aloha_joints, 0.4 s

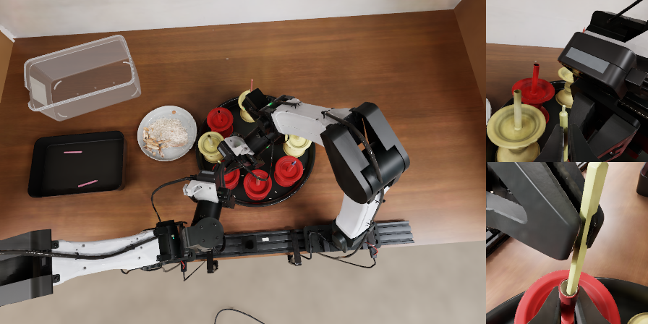R joints 32 110 63 -42 -64 -88, 193 50 106, -47 77 -43, 86 52 -2, 10. L joints -83 55 5 33 -65 -25, 181 62 166, 96 -27 -12, -25 -95 17, 3. Camera -8 11 812, 29 -1 -96, -7 -100 -1
[-1.441, 0.963, 0.083, 0.581, -1.129, -0.438, 0.03, 0.565, 1.922, 1.091, -0.732, -1.111, -1.534, 0.11]

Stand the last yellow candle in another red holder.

[-1.453, 0.977, 0.072, 0.598, -1.133, -0.430, 0.00, 0.565, 1.922, 1.091, -0.732, -1.111, -1.534, 0.06]
